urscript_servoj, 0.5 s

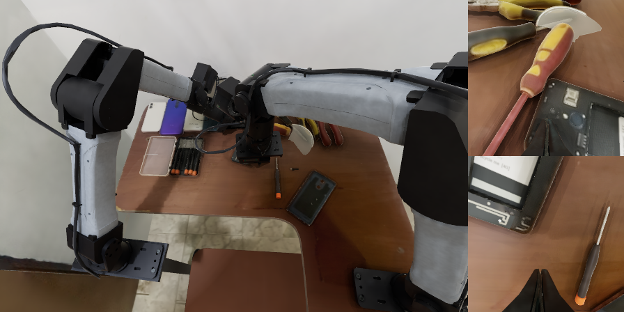R joints 51 122 97 -66 0 43, 252 5 54, -1 -1 -100, 14 -99 1, 2. L joints -16 132 81 -16 58 52, 403 42 21, -4 -87 -49, -99 -5 16, 0. Camera -17 7 542, 50 11 -86, 11 -99 -6
servoj([0.8960, 2.1270, 1.6854, -1.1469, -0.0012, 0.7548]) # right
rq_move(250) # right
servoj([-0.2872, 2.2973, 1.4154, -0.2777, 1.0118, 0.9112]) # left
rq_move(255) # left

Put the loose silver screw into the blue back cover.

servoj([0.8641, 1.7872, 1.3249, -1.1259, -0.0019, 0.9175]) # right
rq_move(255) # right
servoj([-0.2868, 2.3044, 1.4191, -0.2835, 0.9756, 0.9057]) # left
